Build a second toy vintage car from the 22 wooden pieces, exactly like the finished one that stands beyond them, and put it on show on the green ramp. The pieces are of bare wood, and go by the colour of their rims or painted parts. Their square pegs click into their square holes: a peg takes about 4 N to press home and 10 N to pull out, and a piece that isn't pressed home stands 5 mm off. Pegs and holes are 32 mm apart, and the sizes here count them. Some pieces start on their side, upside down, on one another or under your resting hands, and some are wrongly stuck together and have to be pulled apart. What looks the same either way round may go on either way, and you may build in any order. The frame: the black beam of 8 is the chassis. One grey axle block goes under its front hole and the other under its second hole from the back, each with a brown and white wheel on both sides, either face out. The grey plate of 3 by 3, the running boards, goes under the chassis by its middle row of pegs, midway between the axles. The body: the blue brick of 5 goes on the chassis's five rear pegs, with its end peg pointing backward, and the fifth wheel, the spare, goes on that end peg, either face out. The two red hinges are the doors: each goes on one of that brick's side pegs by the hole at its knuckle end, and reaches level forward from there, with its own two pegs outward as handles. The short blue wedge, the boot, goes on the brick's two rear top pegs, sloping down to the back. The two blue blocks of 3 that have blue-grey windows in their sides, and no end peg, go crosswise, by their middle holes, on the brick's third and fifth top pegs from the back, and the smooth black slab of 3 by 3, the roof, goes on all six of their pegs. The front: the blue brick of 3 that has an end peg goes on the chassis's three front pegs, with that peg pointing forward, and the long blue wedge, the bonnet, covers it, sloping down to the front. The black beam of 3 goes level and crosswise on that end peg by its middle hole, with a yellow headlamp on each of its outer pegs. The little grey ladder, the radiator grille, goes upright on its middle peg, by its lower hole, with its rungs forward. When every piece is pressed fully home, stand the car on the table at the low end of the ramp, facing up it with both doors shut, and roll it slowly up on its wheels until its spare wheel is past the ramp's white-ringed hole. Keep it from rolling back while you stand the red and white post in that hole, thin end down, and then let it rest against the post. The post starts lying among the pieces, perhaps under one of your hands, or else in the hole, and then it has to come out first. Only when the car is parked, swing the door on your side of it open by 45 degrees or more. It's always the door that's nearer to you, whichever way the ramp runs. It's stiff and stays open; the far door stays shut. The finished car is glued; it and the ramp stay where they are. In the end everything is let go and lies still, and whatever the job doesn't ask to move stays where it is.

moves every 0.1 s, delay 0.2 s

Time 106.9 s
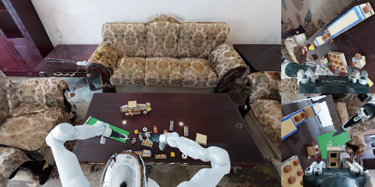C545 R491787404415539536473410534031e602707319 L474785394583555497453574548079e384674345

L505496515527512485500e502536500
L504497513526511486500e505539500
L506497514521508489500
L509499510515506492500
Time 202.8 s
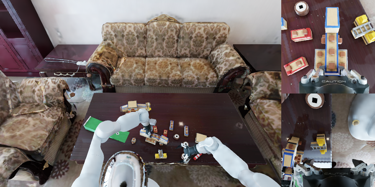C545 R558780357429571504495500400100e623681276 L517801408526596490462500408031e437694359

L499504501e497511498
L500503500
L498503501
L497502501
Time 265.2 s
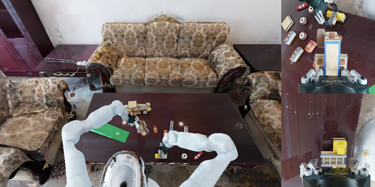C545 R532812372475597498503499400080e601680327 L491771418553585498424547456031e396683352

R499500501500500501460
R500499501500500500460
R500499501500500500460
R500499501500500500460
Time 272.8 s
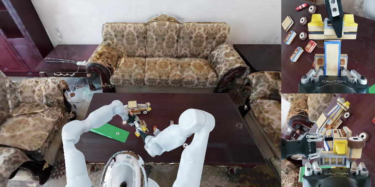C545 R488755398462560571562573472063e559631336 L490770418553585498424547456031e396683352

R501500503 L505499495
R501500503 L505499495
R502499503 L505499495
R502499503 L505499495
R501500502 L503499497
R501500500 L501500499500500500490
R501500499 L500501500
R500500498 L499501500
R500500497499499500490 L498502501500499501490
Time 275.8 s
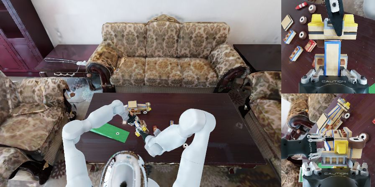C545 R489754398462559571563573472074e560630335 L490771418553585498423546455031e396683352

R514482477499501501500 L479494501
R515498492491507505495 L460491503
R514515507483512509495e514501494 L450489503e472505484
R511526527479516512500e512514507 L449490504e473508484
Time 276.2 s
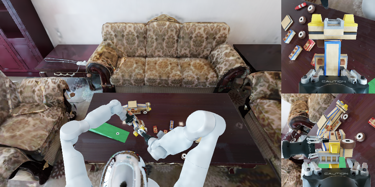C545 R494749390463561570560573468074e565625329 L485769418553585498424547455031e393682350

R510534537477518513500 L455489504
R509534541479520512500 L468492503
R509534540480520510500 L476494503
R506527532483516508500 L489496502
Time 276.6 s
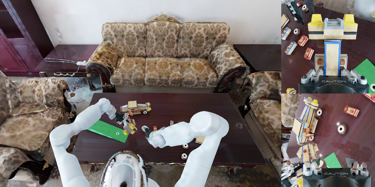C545 R498762398466576555536564433070e570631331 L465765419553585498423546455031e383683344

R506520527488513505500 L497498501e498508499
R505523527486514505500 Le499509499
R506530529483517505500
R509534538481522504500
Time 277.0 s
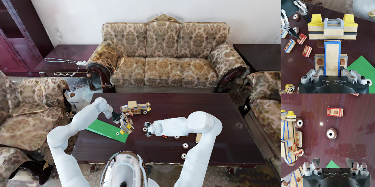C545 R501773409469585542512547412070e570642339 L461764419553585498423546455031e381684342

R509537541479525504500
R509535542481524503500e479554524
R510533540483523501500e476557521
R506528531488518501500
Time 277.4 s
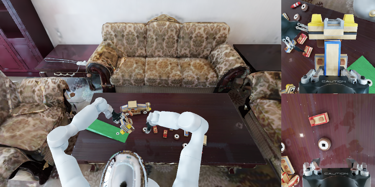C545 R504788421474594522480517404070e562658348 L461764419553585498424547455031e380685342

R503523525493512501500 Le500508500
R501520514496506500500 Le500509499
R499518509
R499510503
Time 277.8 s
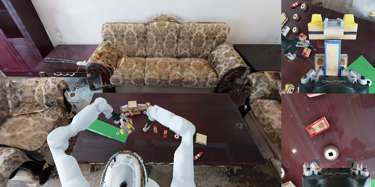C545 R505799431476596511459500409070e554675354 L461764419553585498423546455031e380686342

R501503501e504506499
Re505503499
hold
hold
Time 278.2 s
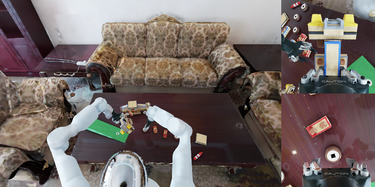C545 R505803432477597511458500409070e552680354 L461764419553585498424546455031e380687342

hold
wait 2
R498510500
R497518501500499500500
R497514500
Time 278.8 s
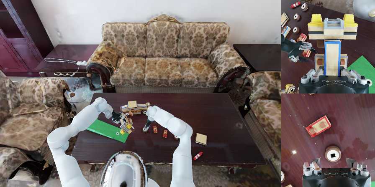C545 R505803433476597511458500409070e552681354 L461764419553585498424546455031e380687342

R498511501
R498510503
R497512501499499499500
R498510500e498515499
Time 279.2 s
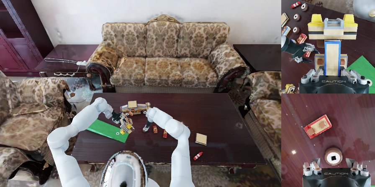C545 R504809433476596511458500409070e550686355 L461764419553585498424546455031e380687342

R499507503e503513498
R497506501
R497507501
R497507501
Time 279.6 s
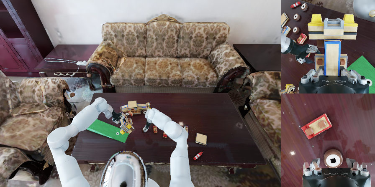C545 R503813433477597510459500409070e548691354 L461764419553585498424546455031e380687342

R497505501
R499501501501500501460
R499500501501500500460
R499500500500500500460
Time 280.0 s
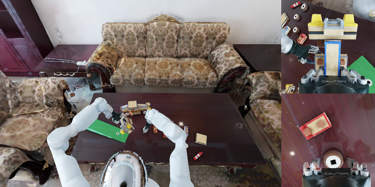C545 R502815433477597510459500409065e547694354 L461764419553585498424546455031e380687342

R499499501500500500460
R500499501500500500460
R499499500500500500460
R499500500
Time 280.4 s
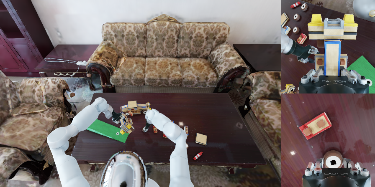C545 R502815433477597510459500409052e548693354 L461764419553585498424546455031e380687342

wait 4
R498490497501502502490 L499499500496494497490
R496480494503504504490 L498499500493487495490
R488472481507512511490 L495499500489477493490
R478471468510519517490 L496498499486471491490
R471472452510520521490 L498498497484471490490
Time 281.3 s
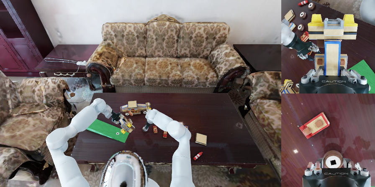C545 R502810433473595517452503412052e556689352 L460764420557582500434546441031e378688340

R465470450511520523490 L498498497484471489490e482515480
R467470449510519524490 L498497497483471488490e482517479
R468470450509518525490 L498496497482472487490
R470469452509517527490 L499495498482474487490
